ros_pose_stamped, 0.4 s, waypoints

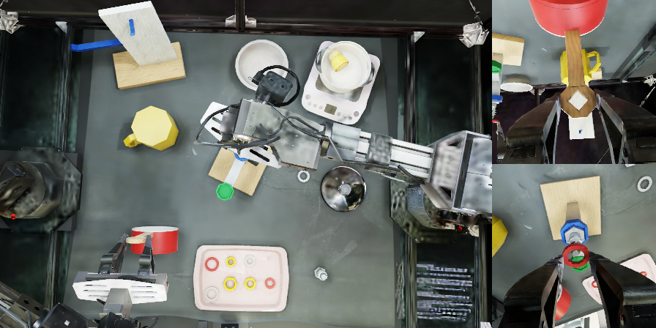R 91 -17 202, 0 1 -100, -49 -87 -1, 26. L -92 182 190, 65 1 -76, -1 100 1, 36. Camera 3 -17 860, 9 -1 -100, 3 -100 1
right_pose: {position: {x: 0.0910, y: -0.0166, z: 0.2022}, orientation: {x: -0.967, y: 0.254, z: 0.002, w: 0.003}}
right_gripper: {position: 0.0260}
left_pose: {position: {x: -0.0917, y: 0.1816, z: 0.1900}, orientation: {x: 0.000, y: 0.938, z: 0.007, w: 0.346}}
left_gripper: {position: 0.0355}

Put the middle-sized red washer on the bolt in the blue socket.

right_pose: {position: {x: 0.0918, y: -0.0179, z: 0.1973}, orientation: {x: -0.967, y: 0.255, z: 0.002, w: 0.002}}
right_gripper: {position: 0.0000}
left_pose: {position: {x: -0.0916, y: 0.1816, z: 0.1901}, orientation: {x: 0.000, y: 0.938, z: 0.008, w: 0.347}}
left_gripper: {position: 0.0000}
